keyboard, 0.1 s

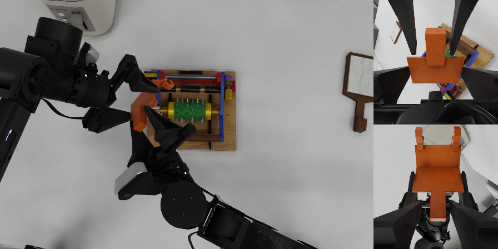R -78 519 138, -49 10 87, -63 65 -43, 42. L -82 546 175, 72 69 2, -62 65 -44, 80. Camera 759, 0 97 24, 100 0 0

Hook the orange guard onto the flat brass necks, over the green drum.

L> x40
